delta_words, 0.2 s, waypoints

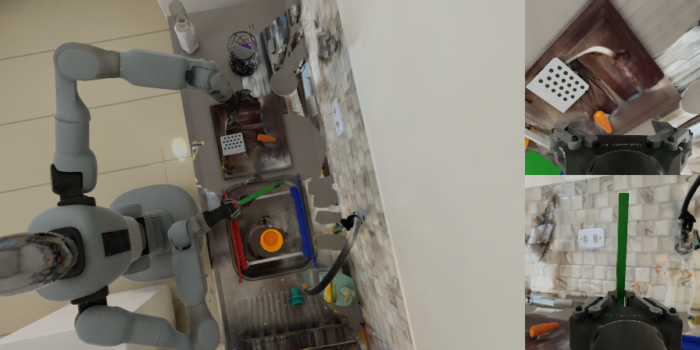R -17 1293 42, 89 -5 44, 45 1 -90, 12. L -44 1338 358, 41 90 -17, 49 -6 87, 101. Camera 1456, 1 100 9, 100 -1 0

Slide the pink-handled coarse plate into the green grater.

R down 1 near 1 ccw 1 close 12 L left 21 down 23 near 38 cw 18 tipleft 2 open 1
